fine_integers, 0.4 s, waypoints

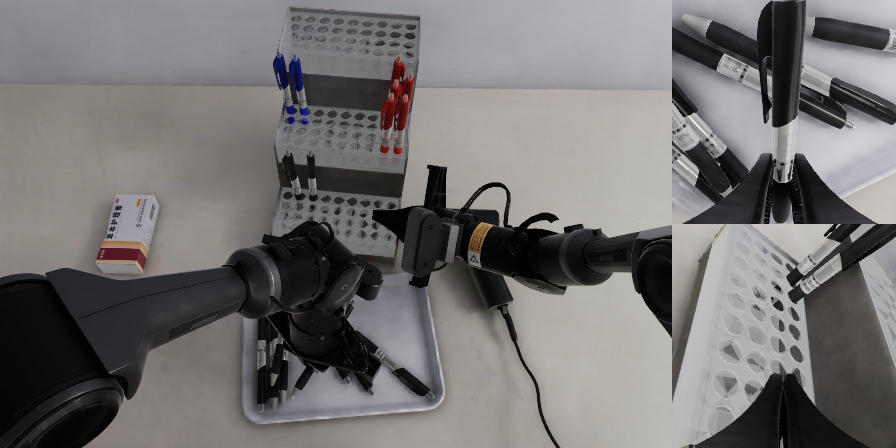R 423 -33 75, 45 81 -38, 74 -11 66, 0. L 222 51 55, -9 5 -99, -51 -86 0, 10. Camera 12 5 718, 52 4 -85, 4 -100 -2
42250,-3316,7522,-14967,-19950,-16580,0,22199,5102,5482,-30033,8245,1522,954

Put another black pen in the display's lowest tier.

41962,-3582,6553,-15186,-19998,-16172,0,30054,11628,8910,-31103,6249,-5362,0
